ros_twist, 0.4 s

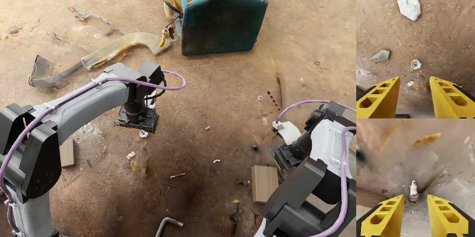R 404 -376 15, -1 0 -100, 61 -79 -1, 39. L 374 84 62, -1 1 -100, 3 -100 -1, 51. Camera 101 -106 744, 43 12 -89, 26 -97 0

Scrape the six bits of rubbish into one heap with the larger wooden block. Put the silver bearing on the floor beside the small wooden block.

right_twist: {linear: {x: -0.005, y: 0.001, z: 0.095}, angular: {x: 0.02, y: -0.03, z: -0.04}}
right_gripper: {position: 0.039}
left_twist: {linear: {x: -0.001, y: 0.000, z: -0.001}, angular: {x: 0.00, y: 0.00, z: 0.00}}
left_gripper: {position: 0.050}
